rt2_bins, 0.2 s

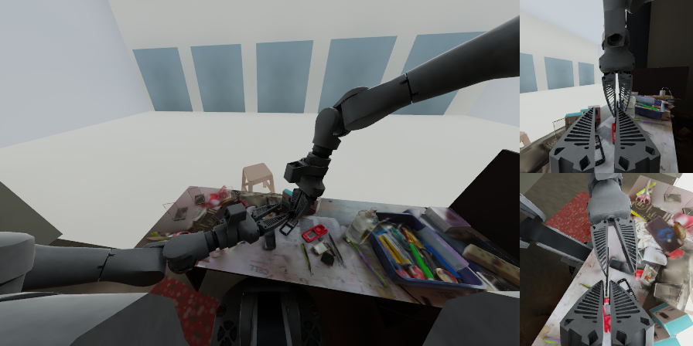R 255 -93 178, -16 25 -95, 93 37 -5, 12. L 265 -46 191, 49 -87 -6, -87 -49 0, 45. Base. Camera -119 24 608, 84 1 -54, 0 -100 -2

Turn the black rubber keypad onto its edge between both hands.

0 128 127 128 128 129 127 214 128 128 128 128 128 128 159 128 128 128
